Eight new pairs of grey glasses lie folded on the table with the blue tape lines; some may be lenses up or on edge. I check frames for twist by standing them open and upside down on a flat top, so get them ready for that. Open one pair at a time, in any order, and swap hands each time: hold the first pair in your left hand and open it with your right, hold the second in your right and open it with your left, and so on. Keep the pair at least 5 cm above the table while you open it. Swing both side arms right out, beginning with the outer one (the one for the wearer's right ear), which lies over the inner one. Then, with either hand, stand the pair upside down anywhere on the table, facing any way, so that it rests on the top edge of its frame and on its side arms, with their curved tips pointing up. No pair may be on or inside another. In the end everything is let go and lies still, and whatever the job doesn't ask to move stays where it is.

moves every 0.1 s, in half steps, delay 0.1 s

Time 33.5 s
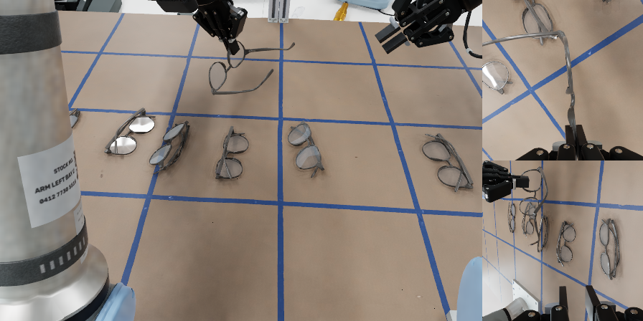C546 R559585393426567494567574502020 L494611431529596500420524555004

R519500485513506499500 L374592616498414581496
R508500492506502500500 L399602594503430563496
R504500495 L435604563505454543496
L461604537503472526496
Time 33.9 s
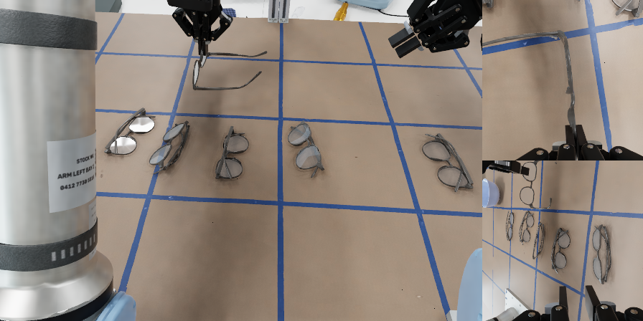C546 R563585391426567502567574506020 L478622446494600502402493520004

L480590519503486513496
L491574510502494507496
L497552503
L500534500
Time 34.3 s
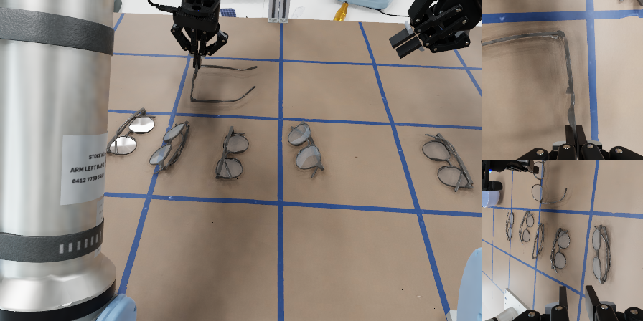C546 R563585391426567502567574506020 L474632450485599502402485511004

L501520498500500500518
L501510498500500500518
L501506498500500500518
L501502498498500499518
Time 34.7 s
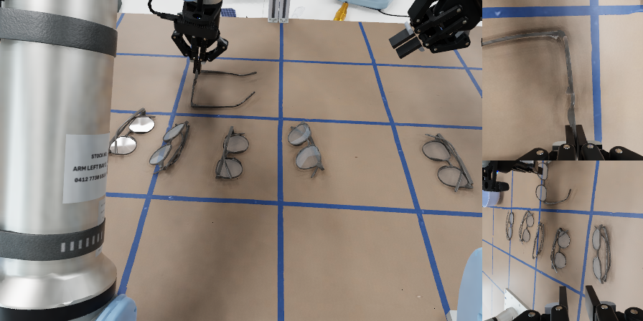C546 R563585390426567502567574506020 L474635450485599502402485511007

L501500498498500499512
hold
hold
hold
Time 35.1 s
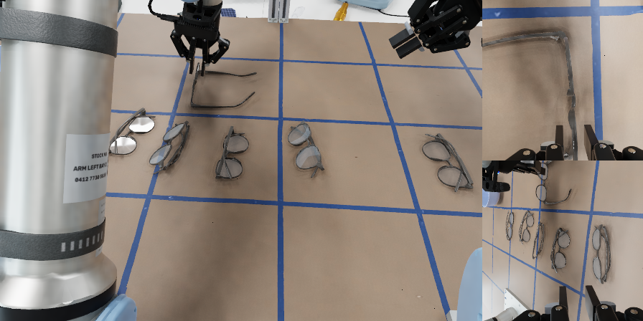C546 R563585390426567502567574506020 L474636449485599502402485511022

hold
hold
hold
hold
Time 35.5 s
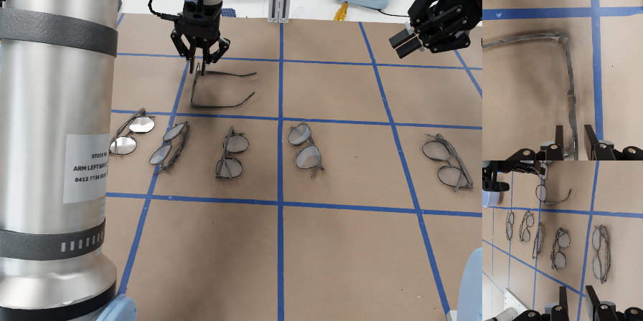C546 R563585390426567502567574506020 L474636449485599501402485511022

hold
L502484501
L504468499
L509440498
L516418496
L527416472502494499500
L535422448503486497500
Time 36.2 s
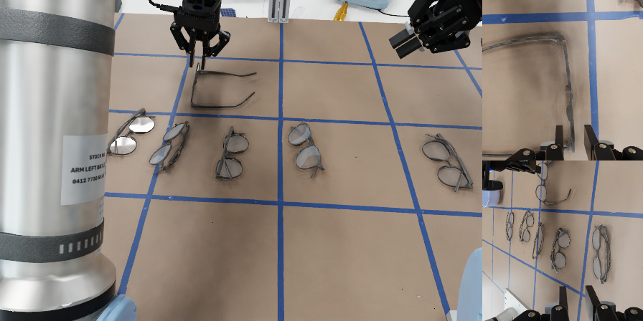C546 R563585390426567502567574506020 L475630449485599501402485511022

L548448403504476493500
L558474367503466488500
L569496330502456486540
L576510305502450484540
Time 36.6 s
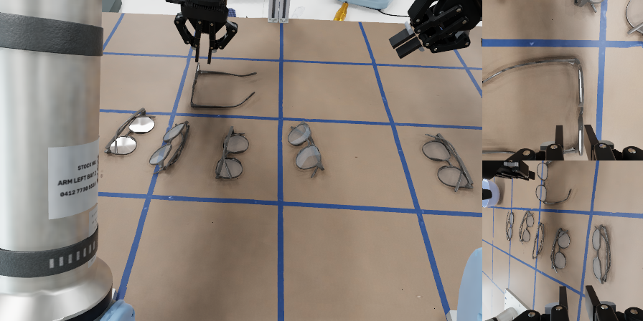C546 R563585391426567502567574506020 L480623440488599502401488502022

L579518292502448484540
L581522286500446484540
L574520303500450484539
L567520321500454485524
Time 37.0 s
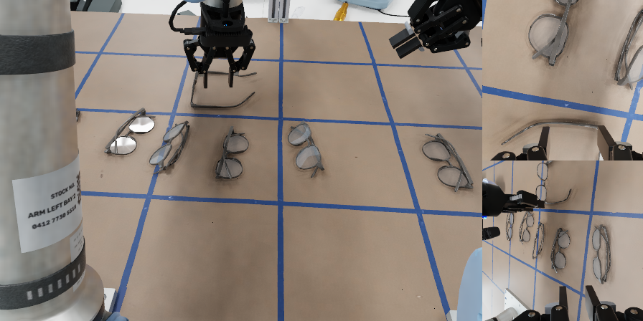C546 R563585391426567502567574506020 L489624416494600500402494481055

L551514365501466490510
L535510404500476492510
L521506439499486496500
L512504466501492498500
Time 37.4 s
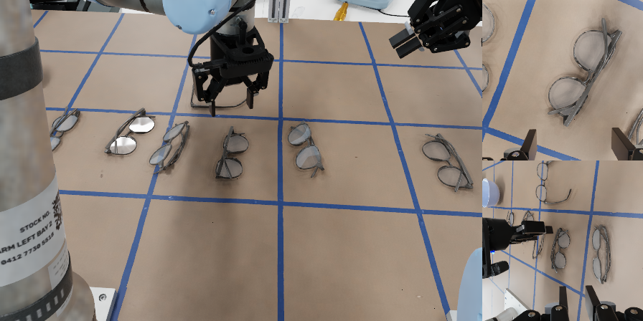C546 R563585391426567502567574506020 L496626398499600500406499466072

L507502481
L505502491
L504502495
hold
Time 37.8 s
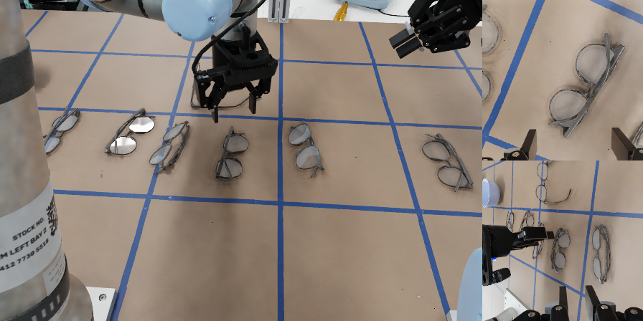C546 R563585391426567502567574506020 L497626396500600500407500464072

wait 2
L501510496
L501520496
L504542495
L504562493
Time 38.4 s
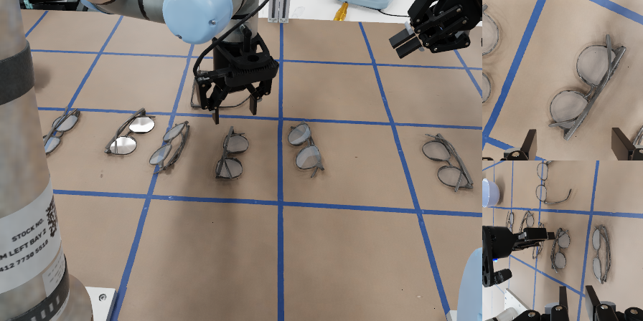C546 R563585391426567502567574506020 L497627395500600501407500463072

L504578493
L504590493
L504584495
L501574496
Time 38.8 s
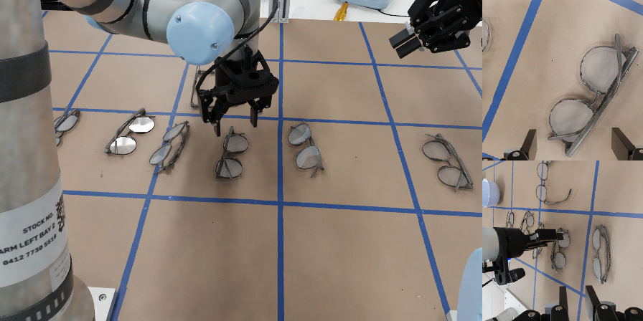C546 R563585391426567502567574506020 L498636394500600501407500463072

L501552498
L500534500
L500520500
L500510500
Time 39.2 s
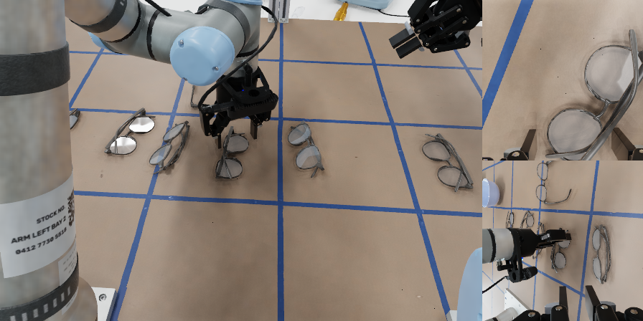C546 R563585391426567502567574506020 L498642394500600501407500463072

L500506500
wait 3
L500504500
hold
L500502500498500499460
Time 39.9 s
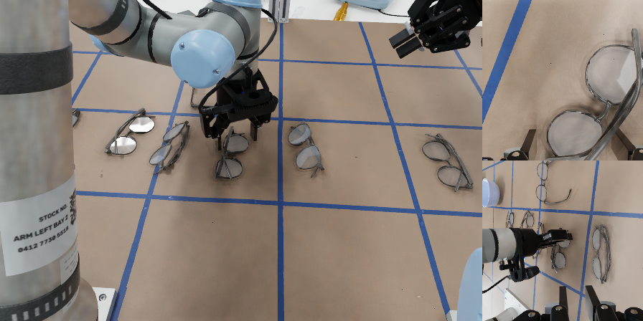C546 R563585391426567502567574506020 L498644394500600500407500463072

L500502500500500500460
L500500500500500500460
hold
L500494500500500500460
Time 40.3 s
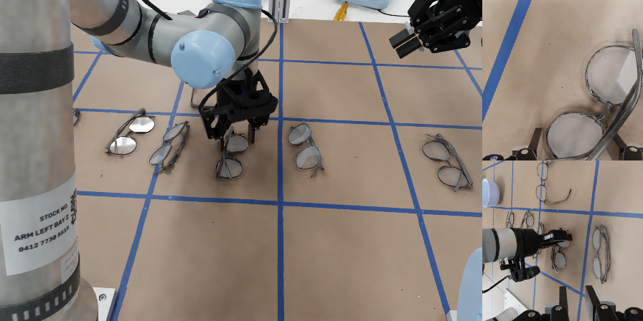C546 R563585391426567502567574506020 L498644394500600500407500463057

L498488499500500500460
L498454499501498498460
L499420502501498498460
R483504501 L518374516502494480490
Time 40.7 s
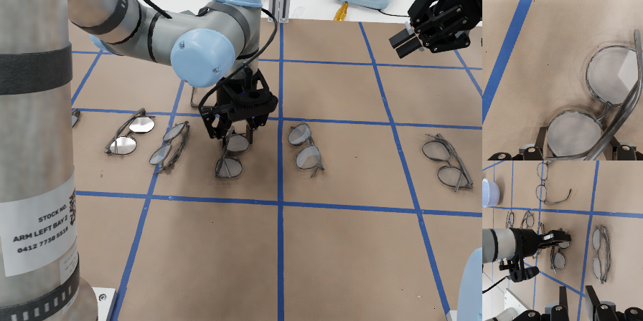C546 R563585391426567502567574506020 L498642394500600500407500463053

R466508503 L534340526504492464490
R428516505 L562330545506486435490
R395526506 L585332559508482413490
R367532506 L600344572508478396490
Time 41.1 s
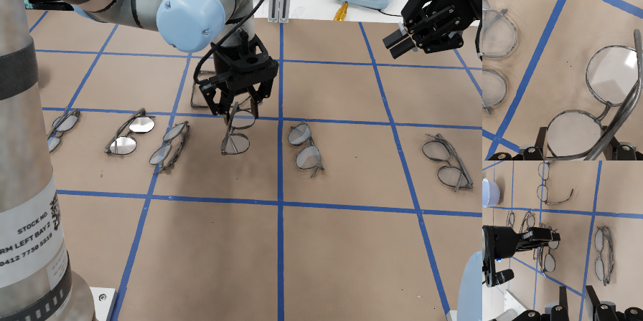C546 R559586391426568502568573507020 L502626396514599501409513460053

R348536507 L610354581508476384490
R355534505 L602374574506478391490
R366532504 L591388567503482401490
R402524502 L563420549502488428490
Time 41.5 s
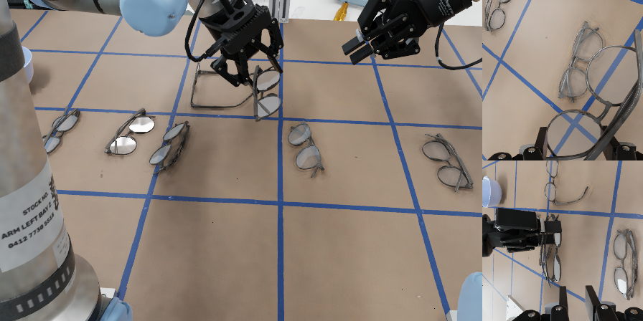C546 R543590392426568502568573507020 L515609405555583507428551453053

R433516502 L539446532501494452490
R463510500 L520468518499496473490
R479506500 L510484509500498485490
R490504499 L503492505500498494490
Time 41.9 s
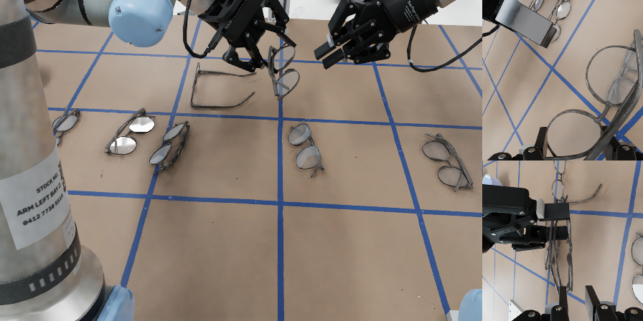C546 R533592392426568502568573507020 L521602410573568510444567451053

R494502498 L501496502
hold
hold
hold
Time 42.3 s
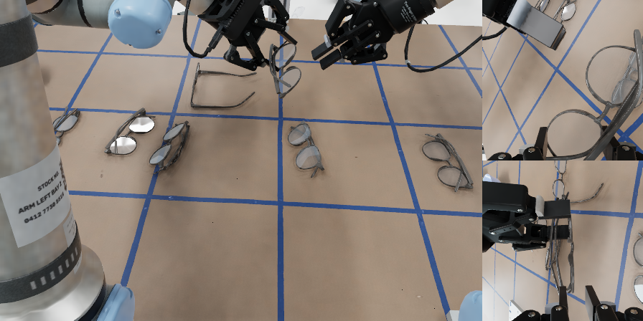C546 R532592392426568502568573507020 L522601410574566510446568451053

R491508502500502500500
R485514502
R472526505502502499500
R461536506505504497500
R455544506
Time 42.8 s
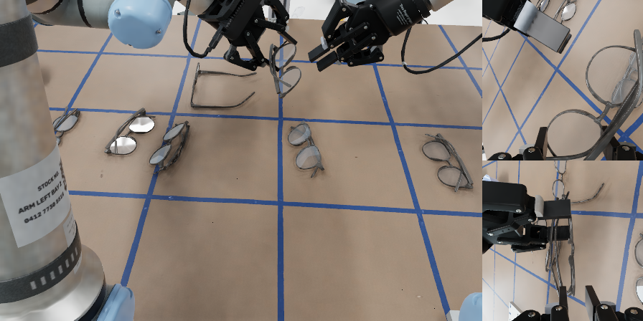C546 R530593393426568503568573506020 L522601410574566510446568450053

R450548507
R457542505
R463536504
R475526501500500500481
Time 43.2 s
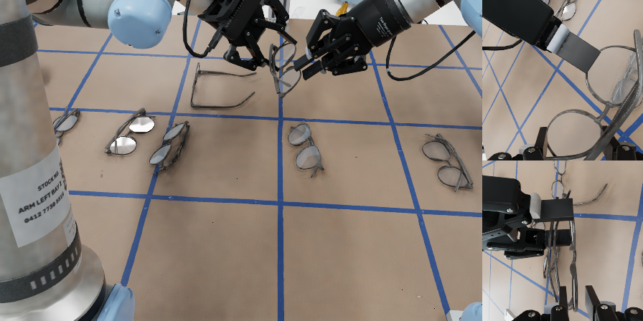C546 R525599393427568505568573507020 L522601410574566510446568450053

R485516502500500500481
R492510500500500500481
R496506501
R498504499500500500489
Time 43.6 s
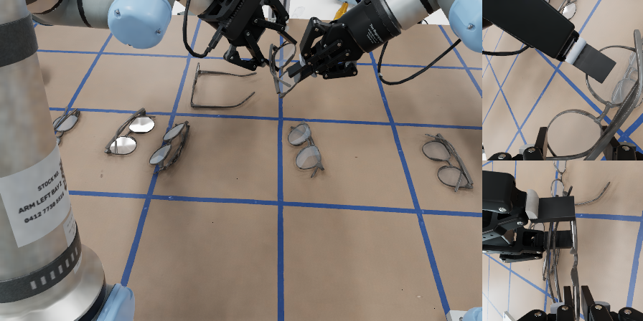C546 R523601394427568505568573507008 L522601410574566510446568450053

hold
hold
hold
L500500500500500500517
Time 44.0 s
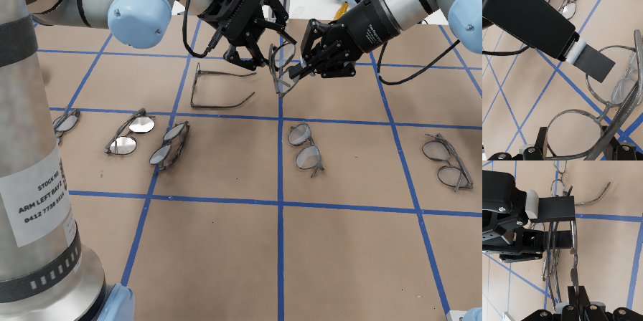C546 R522601394427568506568573507004 L521601411574566510446568450053

L500498500500500500517
L498496499500500500517
L494494498500500500517
L478480496500500500517
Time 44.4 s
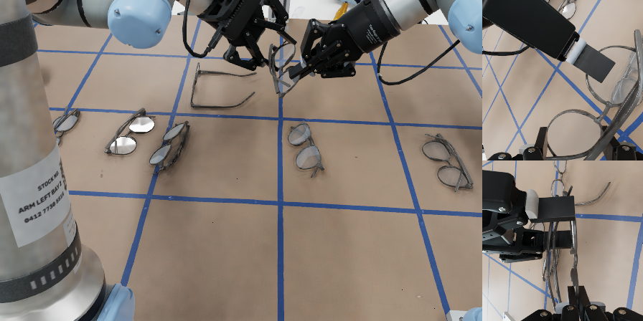C546 R522601394427568505568573507004 L521601410574566510446568450060

L460468495
L444456491502504501500
L435448486506506500500
L442460469522520502460
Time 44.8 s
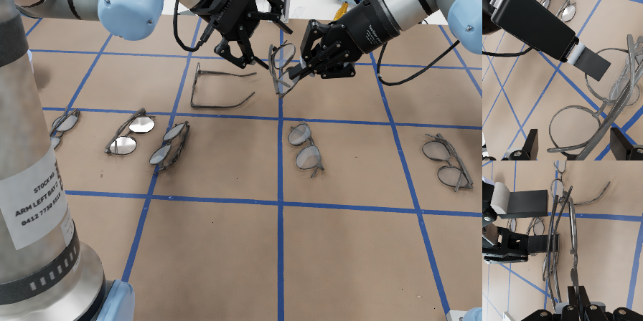C546 R522601394427568505568573507004 L518597410574566510446568451070

L452476455538534505460
L465494440555548505460
L474506428569560507490
L482512432566556508461
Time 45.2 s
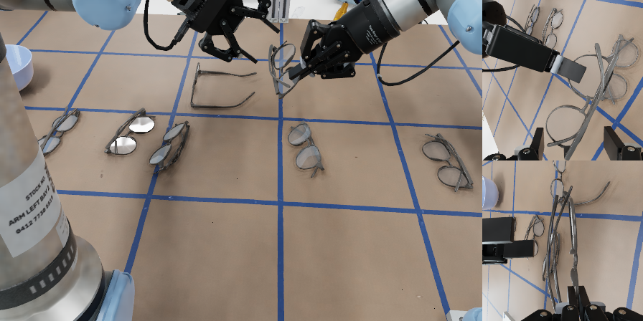C546 R522601393427568505568573507004 L512593405575566510440573468051

L486514438560552507476
L489512457542536506490
L493508473526522503490
L496506486514512502500
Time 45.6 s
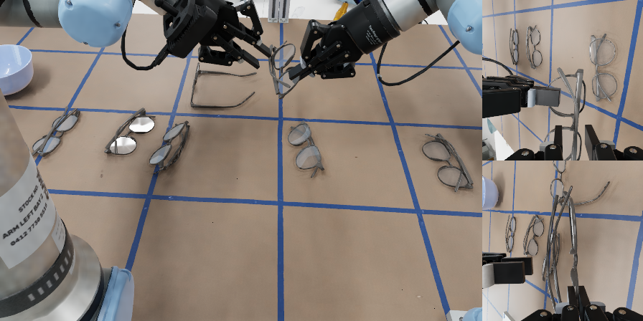C546 R522601393427568505568573507004 L510595397575565510434575500022

L498504493508506500500
hold
hold
hold
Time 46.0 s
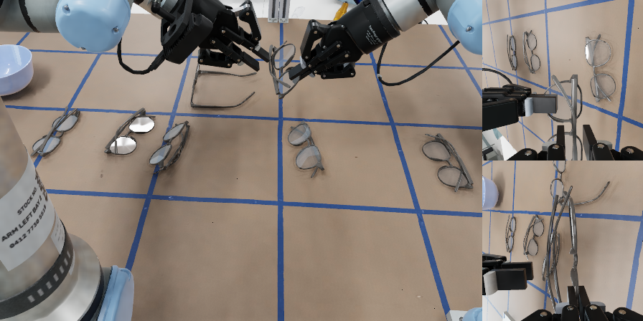C546 R522601393427568505568573507004 L510595396575565510434575506020

hold
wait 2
L507510504498502499500
L517520507499506498500
L527528508499506498500
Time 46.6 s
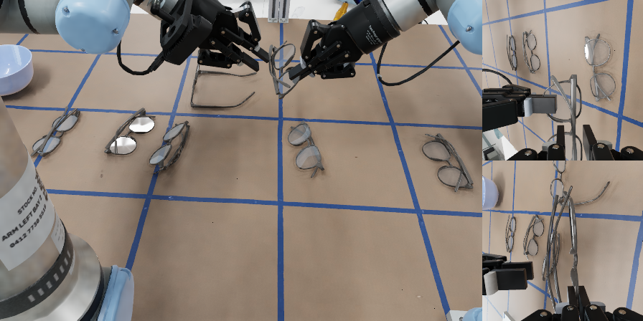C546 R522601393427568505568573507004 L510596396575565511434575507020

L535530510499508496500
L529524506501506498480
L522518504501504498480
L513510504500502500480
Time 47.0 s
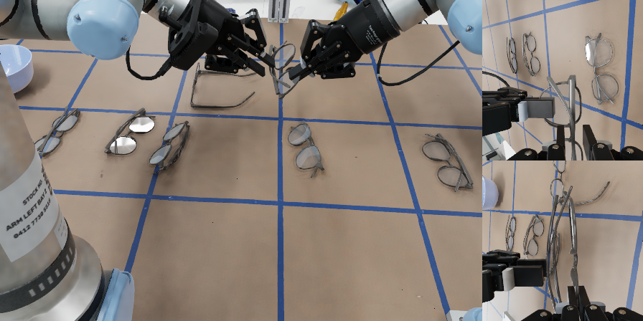C546 R522601393427568505568573507004 L513599397576564508436576508020

L508506502
R500500500504496499497 L499496502496504501490
R500500500509492498497 L492488500491506502500
R500498500521482500497 L476472497480514505500
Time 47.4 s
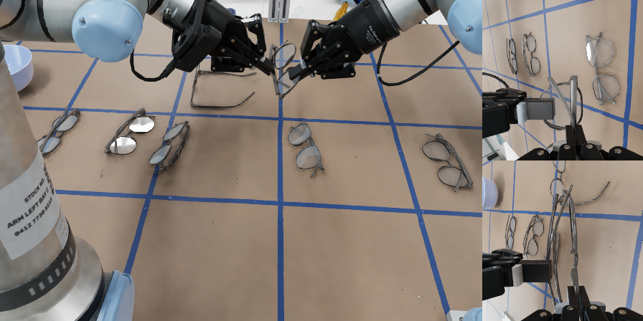C546 R522601393427568505568573507004 L514599397577564508436576509003

R500498500530472498497 L462456494471520508500
R499498502542462497497 L451438490462528510497
R499498502549454497497 L441426488455534512497
R499498502555448497497 L435420486449538513497
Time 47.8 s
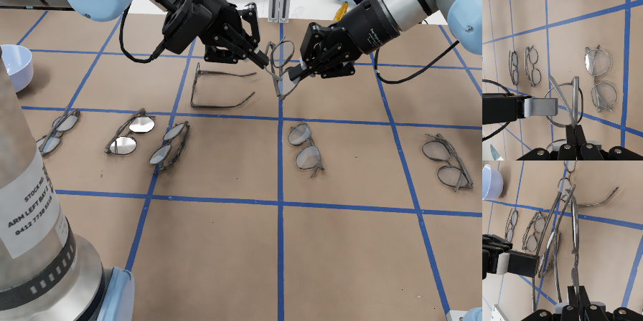C546 R522601393427568505568570522004 L510595397575566495434575506003

R499498502557446495497 L433416481444540513497
R499498502557448497497 L437420480445538511497
R499498502553450496496 L443426480447536510497
R499498502544458498496 L455440483456530508497
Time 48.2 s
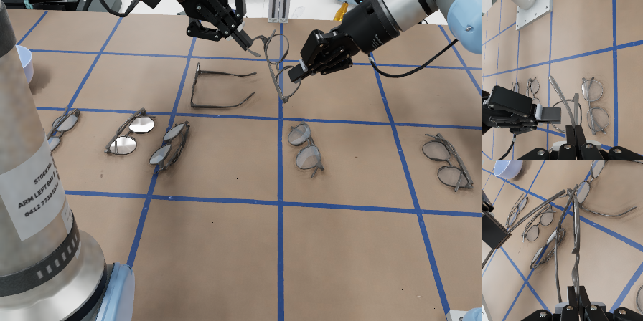C546 R522601393427568505560561552004 L503586395568566469431572500003

R499498502536466498496 L466454486465524507497
R499498502523478498496 L478470490476516504497
R500500500515488500496 L487482494487510503497
R500500500508494500496 L493490496493506502517
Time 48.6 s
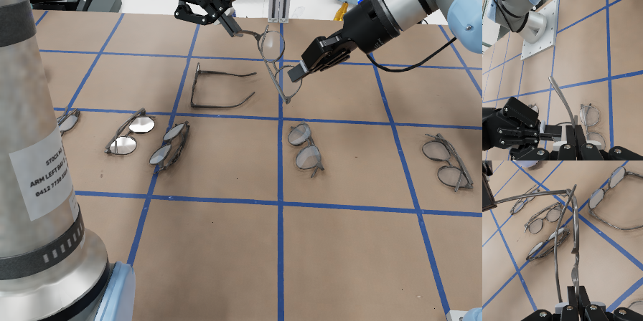C546 R522601393427568505552550569004 L498580394562562452428570497003

L496494499498502501517
R500500500496504501496 L495494511500500500517
R500500500490510499496 L491492524502500499517
R502500501475522501497 L478494550505498497509
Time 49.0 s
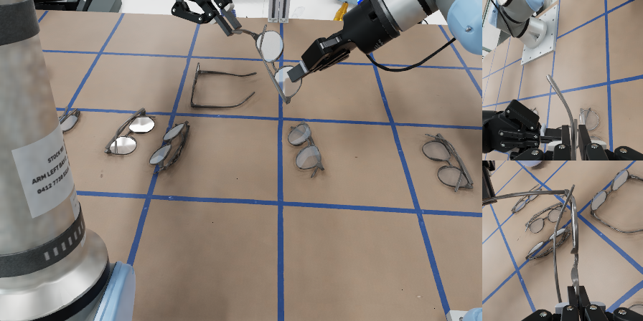C546 R522601393427568505551549571004 L497579394561561450428569497015

R502500501462534502497 L467498572507498496500
R500500500447548504497 L464518585512496495500
R499498502436560505497 L464538592516494494500
R501498502428568505497 L486562573521492491500
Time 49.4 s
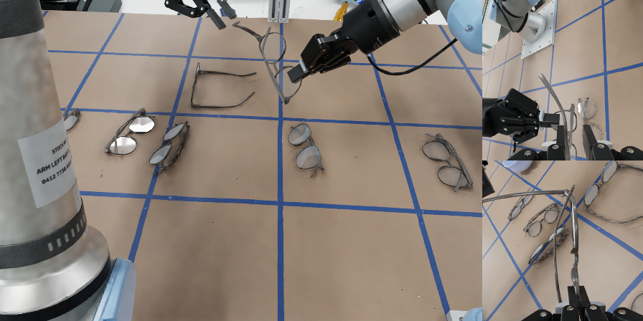C546 R522601393427568505558559556004 L494579401563562452429571498020

R501498502422574505497 L508582554524488490500
R501500502419576506497 L547590519524486488500
R501500502417578506497 L577592491522486488500
R501500502424572506497 L603580473515490490500
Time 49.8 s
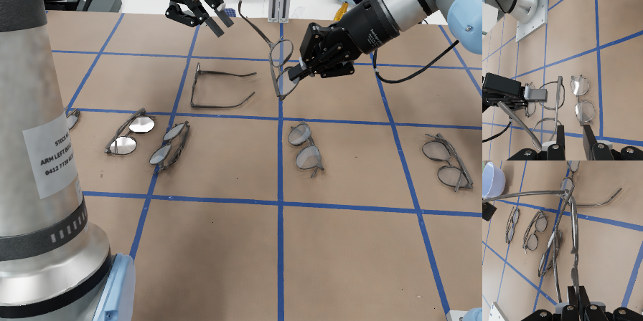C546 R522601393427568505568572516004 L495588408567563461432573502020

R501500502428568505497 L620570463507496490500
R502500501443554503497 L613556469500502494500
R502500501456542502497 L598544476495506495500
R502500501470528502497 L569532484494506498500
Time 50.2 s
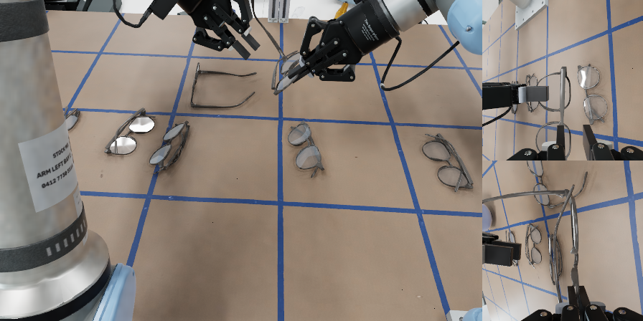C546 R522601393427568505565572475004 L507597405571562466435576504020

R502500501483516501497 L544520490494504498500
R502500501491510502497 L524510496
R502498501496504501497 L513506497
R502498501 L506502500
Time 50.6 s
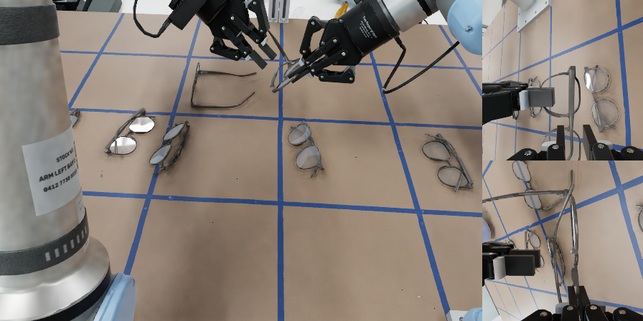C546 R522601393427568505562569463004 L514600404571561463436577503020

L504502499
hold
hold
hold
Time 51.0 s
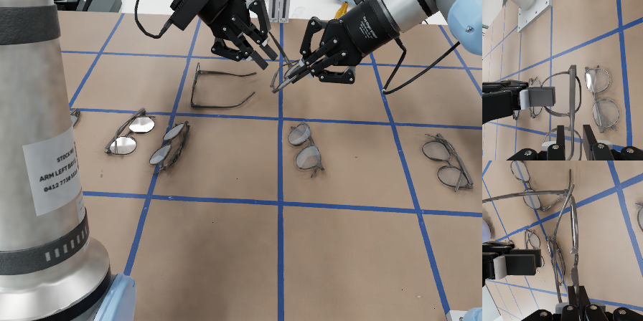C546 R522601393427568505562569462004 L514600403571560463436577503020

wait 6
L510506494
L520514489501502498500
L525520486
L530524481499504498500
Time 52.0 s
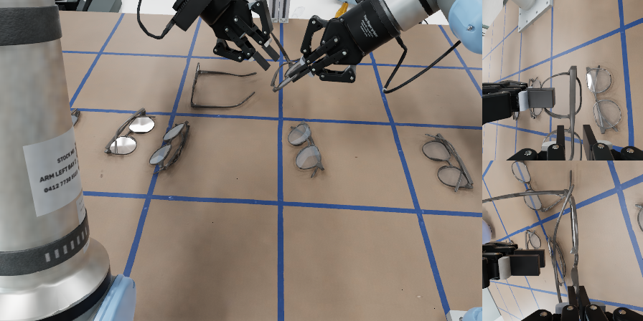C546 R523601393427568505562569462004 L515600403571560463436577503020

L523520486499502498480
L517516490498502499480
L510510493500502500480
L505506495
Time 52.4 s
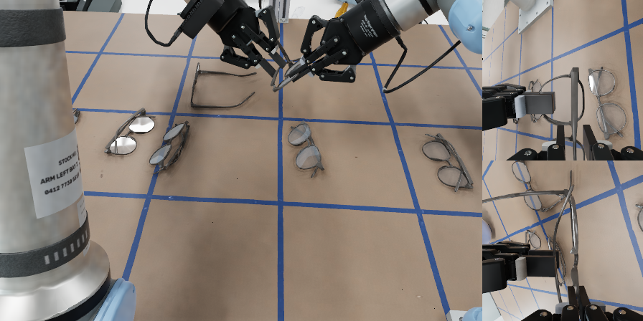C546 R523601394427568505562569462004 L518603401571559462437577503015

R498502499496504499497 L501500498504496499490
R498502499494506500497 L498496501509492498500
R498500499485516502497 L491488504519484497500
R498500499477522502497 L483480508528476495500
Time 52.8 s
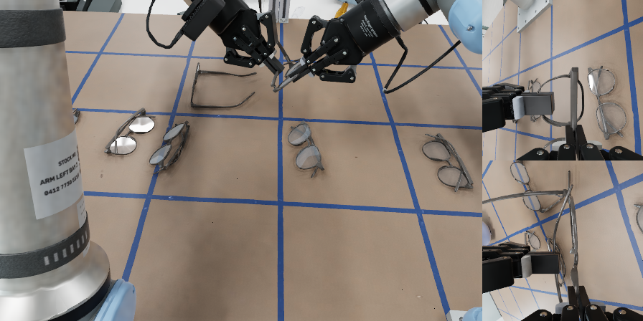C546 R523601394427568505561568461004 L519603401571560463437577504004

R498500499468530503497 L476470510541466495497
R498500499460536503497 L472464511548458493497
R498500499453542503497 L466460511556452493497
R498500499449546504497 L464458509560446492497
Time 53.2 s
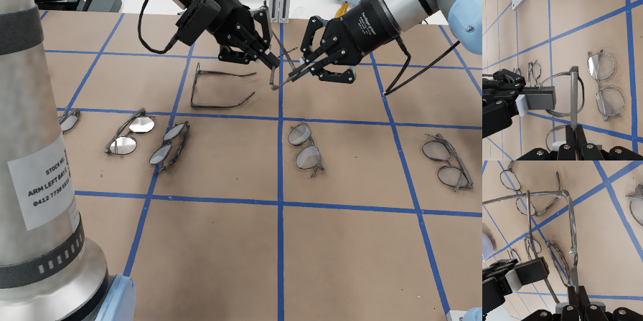C546 R523601394427568505555563446004 L516601403576563482437578507004

R498500499449548504497 L463458506563444491497
R498500499449548504497 L463458504563444491497
R498500499453544503497 L467462499558448492497
R500498500458540503497 L470466496554452492497
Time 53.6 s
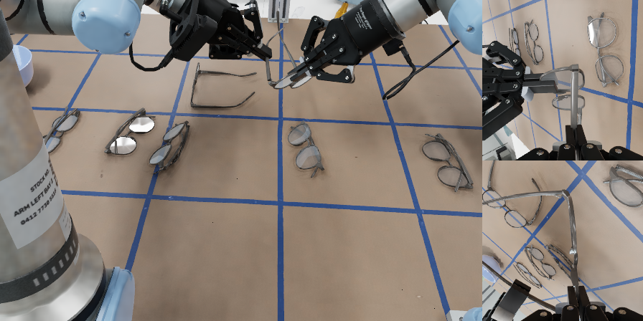C546 R522601394427568505542550424004 L512596404578560515438577513004

R500498500466532503497 L477474494543462494497
R500498500472526503497 L481480493533470495497
R500498500481518501497 L490486493522480496497
R501500502489512501497 L493492494513488497497
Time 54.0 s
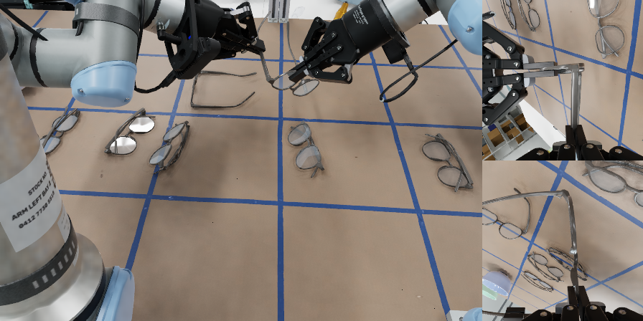C546 R522601393427568505529538412004 L509593404575553540437576517004

R501500502494506500497 L497496495507494498516
L499500496502498499516
L493494490501500498516
L483490485500500500516
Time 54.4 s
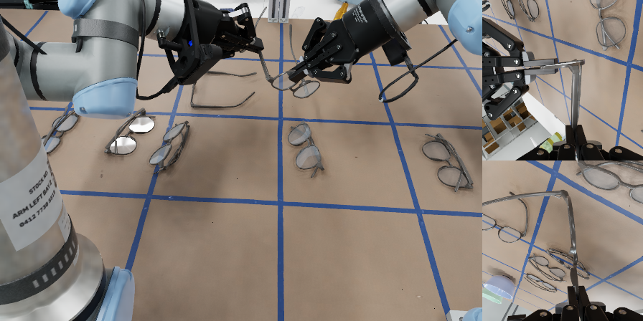C546 R522601393427568505526535410004 L509592404574551545437576518007

L467478478500500500510
L452468472
L450466469
L452468470
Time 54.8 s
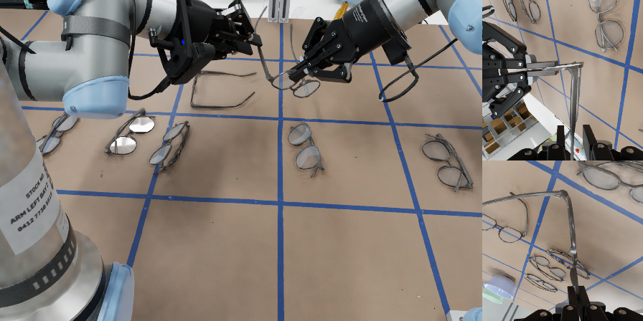C546 R522601394427568505526534410004 L506590402574551545437576518019

L465476478
L477484485
L486492492
L493496496
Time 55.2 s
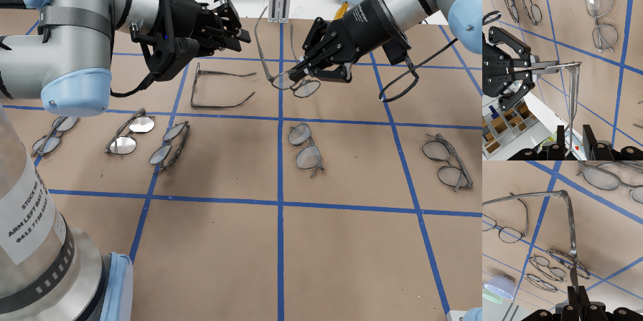C546 R522601394427568505526534410004 L501587399574551545437576518019

L497498497
hold
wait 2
R515508506494504490497 L482498505494504498500
R529516514487508480497 L467498514487508496500
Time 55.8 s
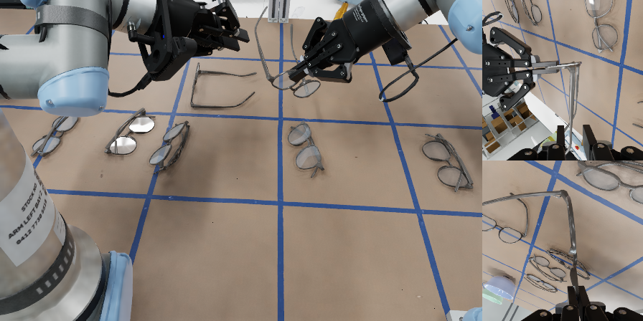C546 R523601394427568505526534410004 L501586399574551545437576518019

R562532532473520457497 L439496526475518493500
R554528530473518461497 L438492528476516491500
R577540543465526447497 L421490536468522489500
R561530534472520459497 L432488529472518488500
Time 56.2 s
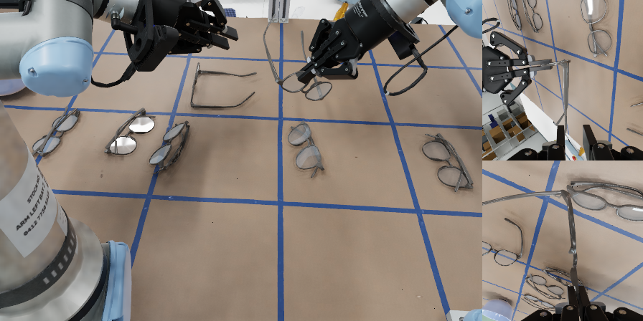C546 R528604397437577503524523406004 L495587401577553536440578515019

R585544545467530441497 L417488537466524486500
R567534535474524453497 L427486531470520487500
R590546548468534437497 L408488539463526485500
R571536537475526449497 L422488532466522486500
